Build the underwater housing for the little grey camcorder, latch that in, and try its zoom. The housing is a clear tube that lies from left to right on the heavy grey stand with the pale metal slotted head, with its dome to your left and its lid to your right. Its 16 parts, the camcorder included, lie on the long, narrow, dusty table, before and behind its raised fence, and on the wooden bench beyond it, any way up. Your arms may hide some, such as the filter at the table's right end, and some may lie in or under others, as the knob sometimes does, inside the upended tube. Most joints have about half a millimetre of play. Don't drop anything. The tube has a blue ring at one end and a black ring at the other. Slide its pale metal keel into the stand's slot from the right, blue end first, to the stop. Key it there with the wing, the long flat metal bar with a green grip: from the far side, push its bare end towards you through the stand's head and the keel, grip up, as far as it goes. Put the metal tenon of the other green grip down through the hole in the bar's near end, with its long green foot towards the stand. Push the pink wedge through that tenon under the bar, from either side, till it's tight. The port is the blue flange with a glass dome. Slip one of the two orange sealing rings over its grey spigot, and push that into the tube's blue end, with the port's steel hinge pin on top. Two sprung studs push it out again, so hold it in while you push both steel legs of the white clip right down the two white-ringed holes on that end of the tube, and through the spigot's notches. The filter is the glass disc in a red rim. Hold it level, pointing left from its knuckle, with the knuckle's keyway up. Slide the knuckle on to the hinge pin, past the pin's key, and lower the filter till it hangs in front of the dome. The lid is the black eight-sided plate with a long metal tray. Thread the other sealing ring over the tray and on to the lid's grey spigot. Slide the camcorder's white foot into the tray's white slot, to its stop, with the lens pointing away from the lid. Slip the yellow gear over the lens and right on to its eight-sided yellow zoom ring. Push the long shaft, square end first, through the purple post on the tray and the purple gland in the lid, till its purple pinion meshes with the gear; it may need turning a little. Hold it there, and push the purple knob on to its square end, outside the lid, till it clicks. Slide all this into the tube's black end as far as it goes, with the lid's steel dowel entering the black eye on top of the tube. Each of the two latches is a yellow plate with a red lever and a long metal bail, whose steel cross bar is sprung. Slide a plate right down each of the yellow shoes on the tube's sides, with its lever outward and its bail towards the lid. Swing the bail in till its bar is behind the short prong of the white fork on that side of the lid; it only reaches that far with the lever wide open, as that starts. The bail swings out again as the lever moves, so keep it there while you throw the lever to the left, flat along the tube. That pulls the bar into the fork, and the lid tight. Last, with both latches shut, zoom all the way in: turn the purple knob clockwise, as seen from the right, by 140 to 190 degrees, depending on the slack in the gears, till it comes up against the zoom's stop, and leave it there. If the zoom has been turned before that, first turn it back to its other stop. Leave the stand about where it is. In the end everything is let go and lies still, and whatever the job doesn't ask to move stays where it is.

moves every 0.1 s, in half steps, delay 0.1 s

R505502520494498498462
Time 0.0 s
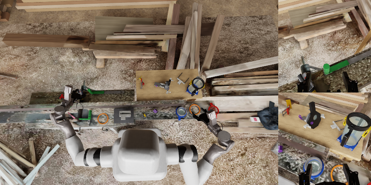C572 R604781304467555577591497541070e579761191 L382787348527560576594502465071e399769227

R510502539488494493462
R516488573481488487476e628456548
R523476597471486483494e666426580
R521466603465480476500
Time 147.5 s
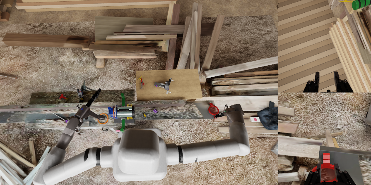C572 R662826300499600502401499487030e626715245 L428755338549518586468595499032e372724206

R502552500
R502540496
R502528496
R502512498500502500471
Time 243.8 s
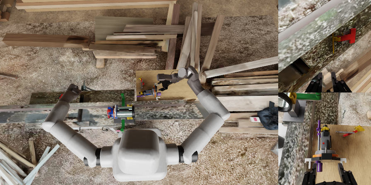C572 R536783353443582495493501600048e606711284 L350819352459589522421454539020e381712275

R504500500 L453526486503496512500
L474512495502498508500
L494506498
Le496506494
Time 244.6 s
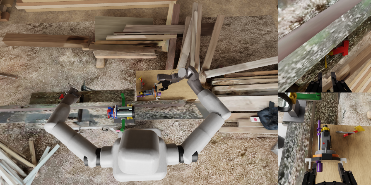C572 R536783353443582495493501600048e606709285 L342823350451584523424446536020e381717274

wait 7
R490516500 L492514508500496500500
R480530497 L485530515500490500500
R472544493 L483540517500494500500
R470546493 L479546515498498500500
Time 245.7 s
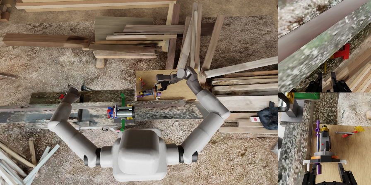C572 R534786353443582497494500600048e605710285 L340827352450584521422446533020e383720277

R476536493 L480534507
R484526495 L484522503
R492514500500500500460 L492510502500500500480
R498506500500500500460 L498504502500500500480
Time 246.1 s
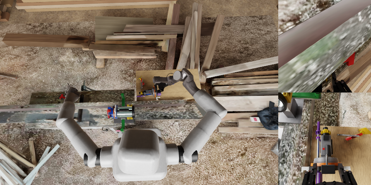C572 R529792353443582496493500600041e603712287 L337833353450585520422447533014e389727281

R500502500500500500466 L500500502500500500491
R500502500500500500475
R500502500500500500475
R500502500500500500475
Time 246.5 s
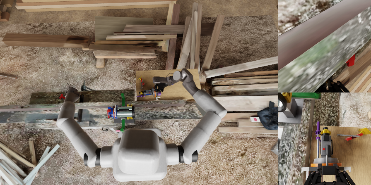C572 R529792353443582496493500600026e603712287 L336833353450585519422447532004e389726281

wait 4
R500478500 L502478502
R500454500 L502454502
R502428490 L506432506508494496497
R503412486504502504490 L516426509513488489497
R516422457504504508490 L551430522523476473497
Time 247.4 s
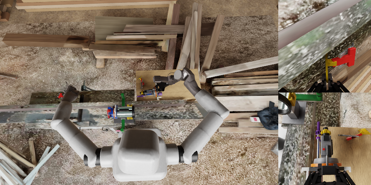C572 R530785350444583496494501600026e606710284 L338824353452585520420448529004e384720278

R529436429502504510490 L572434534534464464497
R531460397502504510490 L590428538536464456497
R526474381502504510490 L596420539534466454497
R508490370500502508490 L596412537530470455497
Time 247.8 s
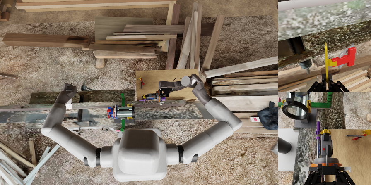C572 R536775334439579498497500600026e618707268 L354811359471591530405470497004e377714269

R496500376502502506490e539520388 L599410531528472457497
R483502397502500506490e524516413 L597406525524474457497
R478504419 L595406521520476457497
R470502457 L594406513516476457497
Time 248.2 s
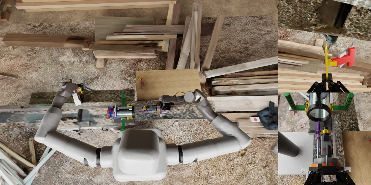C572 R535776311436577500499499600026e625710249 L376794365494590542404505474004e372712260

R463498480 L596406505514476457497
R474496495 L598412495508478454497e490502467
R488494493 L603416487502478452497e491506472
R496496500 L605430475494478452497
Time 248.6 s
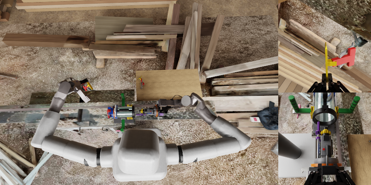C572 R530776307436577500499500600026e625710248 L397776365516586549418539458004e369711254

R496496500 L610440465488482451497
R496496500 L612454457478484451497
R496496500 L612462453472486451497
R496496500 L614474451468488450497
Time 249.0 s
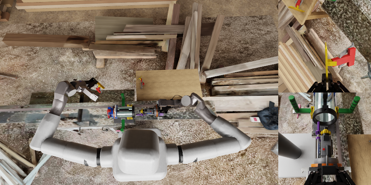C572 R530776307436577499499500600026e625710248 L421765357541581542445559441004e369711251

R498496500 L619482450464492450497
L614492451458494450497
L610498455456494452497e511530527
L600506467458494454497e515538531
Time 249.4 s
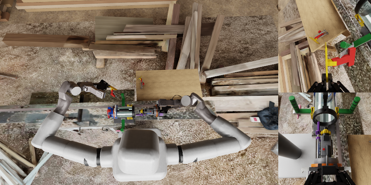C572 R530776307436577499499500600026e625710248 L446760347568569525473555421004e370712254

L595506477460496454497
L569512489470496466497
L548512496479496477497
L522508497489498487497
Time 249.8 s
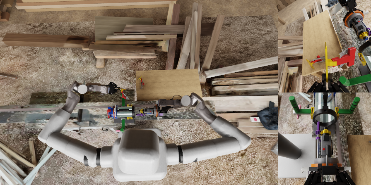C572 R530776307436577499499500600026e625710248 L464761343585551512490539408004e373719260

L504504498
hold
hold
hold
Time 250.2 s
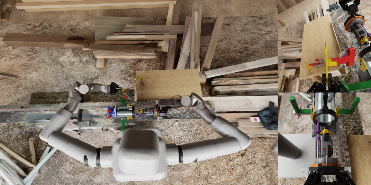C572 R530776307436577499499500600026e625710249 L465762343587548511492536407004e373720261

R482500501500502502490
R464500502
R454502498
R450502496
R450502498
